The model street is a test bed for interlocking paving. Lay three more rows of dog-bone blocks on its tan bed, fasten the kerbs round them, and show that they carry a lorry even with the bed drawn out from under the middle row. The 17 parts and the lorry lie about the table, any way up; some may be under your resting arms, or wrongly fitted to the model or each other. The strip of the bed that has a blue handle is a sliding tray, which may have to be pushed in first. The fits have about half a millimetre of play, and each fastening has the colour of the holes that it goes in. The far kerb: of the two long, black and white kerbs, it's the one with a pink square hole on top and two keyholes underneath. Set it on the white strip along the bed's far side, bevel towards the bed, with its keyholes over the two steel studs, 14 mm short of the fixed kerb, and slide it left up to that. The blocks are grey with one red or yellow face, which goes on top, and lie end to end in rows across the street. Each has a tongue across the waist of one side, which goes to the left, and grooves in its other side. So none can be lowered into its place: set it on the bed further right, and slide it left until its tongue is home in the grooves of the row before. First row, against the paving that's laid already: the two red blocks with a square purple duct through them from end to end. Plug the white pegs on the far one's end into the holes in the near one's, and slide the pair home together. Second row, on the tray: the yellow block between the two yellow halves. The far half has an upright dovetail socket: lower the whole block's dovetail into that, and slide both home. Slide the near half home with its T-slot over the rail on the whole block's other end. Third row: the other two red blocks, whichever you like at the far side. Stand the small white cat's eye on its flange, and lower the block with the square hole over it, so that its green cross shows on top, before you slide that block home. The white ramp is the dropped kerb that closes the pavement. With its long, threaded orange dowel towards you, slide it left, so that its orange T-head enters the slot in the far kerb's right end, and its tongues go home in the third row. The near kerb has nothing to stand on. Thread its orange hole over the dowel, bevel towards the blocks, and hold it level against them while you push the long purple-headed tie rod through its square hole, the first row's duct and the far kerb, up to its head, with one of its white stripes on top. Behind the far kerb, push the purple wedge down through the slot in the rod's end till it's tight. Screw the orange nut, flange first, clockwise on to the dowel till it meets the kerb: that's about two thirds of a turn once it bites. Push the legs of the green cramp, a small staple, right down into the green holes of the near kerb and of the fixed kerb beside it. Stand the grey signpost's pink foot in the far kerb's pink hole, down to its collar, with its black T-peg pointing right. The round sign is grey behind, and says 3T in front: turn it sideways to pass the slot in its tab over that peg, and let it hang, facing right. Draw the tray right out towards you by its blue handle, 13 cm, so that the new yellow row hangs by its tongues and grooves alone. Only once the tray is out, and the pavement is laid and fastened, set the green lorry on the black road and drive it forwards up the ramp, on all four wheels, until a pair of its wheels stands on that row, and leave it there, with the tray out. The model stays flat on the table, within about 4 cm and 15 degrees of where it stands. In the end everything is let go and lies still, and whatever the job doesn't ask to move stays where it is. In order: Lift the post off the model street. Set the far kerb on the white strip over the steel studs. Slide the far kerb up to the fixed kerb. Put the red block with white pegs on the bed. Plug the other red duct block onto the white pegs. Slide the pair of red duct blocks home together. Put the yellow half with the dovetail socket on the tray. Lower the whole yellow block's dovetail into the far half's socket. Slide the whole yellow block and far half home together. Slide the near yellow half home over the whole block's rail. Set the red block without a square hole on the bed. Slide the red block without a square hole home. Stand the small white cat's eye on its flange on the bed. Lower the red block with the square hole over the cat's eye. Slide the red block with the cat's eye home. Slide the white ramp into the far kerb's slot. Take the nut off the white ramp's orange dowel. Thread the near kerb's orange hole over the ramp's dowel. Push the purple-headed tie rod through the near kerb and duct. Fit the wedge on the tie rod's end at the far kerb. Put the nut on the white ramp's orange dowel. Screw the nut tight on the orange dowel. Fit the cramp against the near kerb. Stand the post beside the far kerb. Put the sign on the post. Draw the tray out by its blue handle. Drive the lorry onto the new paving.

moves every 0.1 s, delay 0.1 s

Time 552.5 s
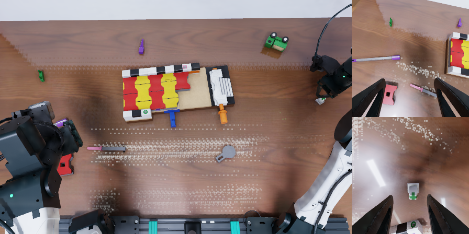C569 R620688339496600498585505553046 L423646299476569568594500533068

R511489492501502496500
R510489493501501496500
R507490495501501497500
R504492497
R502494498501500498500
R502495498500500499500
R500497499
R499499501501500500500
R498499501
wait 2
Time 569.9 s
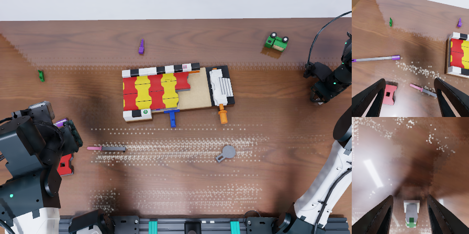C569 R620698340497600499583503555046 L423646299476569568594500533068

R497511492
R497510492
R497510492
R497511492
R497511492
R497511492
R497510492
R497510492
R497511492
R497511492
R502508488498500500500
R507505485498501499500
R510504483498501498500
R508504484
R507504485
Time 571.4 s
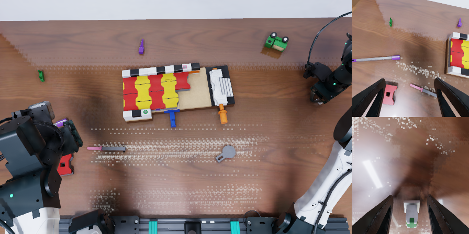C569 R620698340498600500583501555046 L423646299476569568594500533068

R507504485
R507504485
R507504485
R504505486497500500500
R501506489497500501500
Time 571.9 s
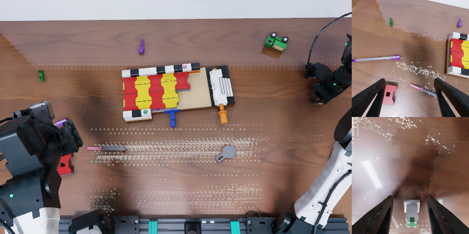C569 R620698339498600501584501555046 L423646299476569568594500533068

R497507494497500502500
R495508496497499502500
R493509498497499502500
R491510499497499503500
R492510499497499503500
R493510499497500503500
R494510499497500502500
R494510499497500502500
R494510499497499502500
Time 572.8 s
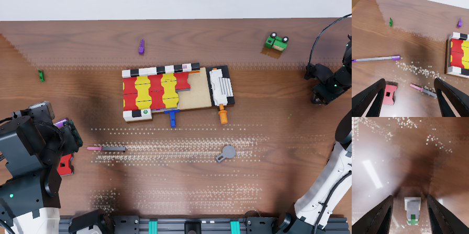C569 R620698339498600500584501555046 L423646299476569568594500533068

R494510499497499502500
R494510499497499502500
R494510499497500502500
R494510499497500502500
R494510499498500502500
R494510499498499502500
R494510499497499502500
R494510499497499502500
R495510499498500502500
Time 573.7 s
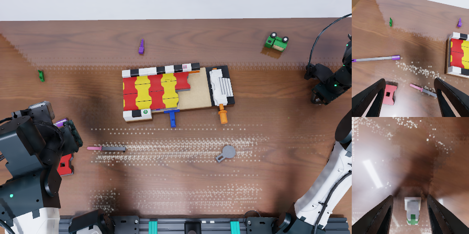C569 R620698339498600500584502555046 L423646299476569568594500533068

R495510499
R494510499498499502500
R494510499498499502500
R494510499
R499508495497500501500
R502506493497501500500
R505504491497501499500
R504504491
R502504492
R502504492
R502505492
R502504492
R500506494
R498507496498500501500
R496508497
R494509499498499502500
R493510500498499502500
R494510500
R495510499
R495510499
R495510499
R495510499
R495510499
R495510499
R495510499
R495510499
R495510499
R495510499
R495510499
R495510499
R499507496498500501500
R502505493497501500500
R505504491497501499500
R504504491
R502504492
R502504492
R502504492
R502504492
R500505494
R497506496498500501500
R495508498
R494509499498499502500
R492510500498499502500
R493510500
R494510500
R494510500
R494510500
R494510500
R494510500
R494510500
R494510500
R494510500
R494510500
R494510500
R494510500
R494510500
R498507496
R501505494498501501500
R502504492
R501504493
R501504493
R501504493
R501504493
R501504493
R499505495
R497507496
R495508498498500502500
R493509500
R492510501498499502500
R493510500
R494510500
R494510500
R494510500
R494510500
R494510500
R494510500
R494510500
R494510500
R494510500
R494510500
R494510500
R494510500
R494510500
R494510500
R494510500
R494510500
R494510500
R498507496
R501505494498501501500
R502504493
R501504493
R501504493
R501504493
R501504493
R501504493
R499506495
R497507497
R495508498498500502500
R493509500
R492510501498499502500
R493510500
R494510500
R494510500
R494509500
R494510500
R494510500
R494510500
R494510500
R494510500
R494510500
R494510500
R494510500
R494510500
R498507496
R501505494498501501500
R503504492
R501504493
R501504493
R501504493
R501504493
R501504493
R499506495
R497507496
R495508498498500502500
R493509499
R492510501498499502500
R493510500498499502500
R494510499
R494510500
R494510499
R494510500
R494510500
R494510500
R494510500
R494510500
R494510500
R494510500
R494510500
R494510500
R492511501498499503500
R490513503498499503500
R489513503498499503500
R490513503498499503500
R490513503498499503500
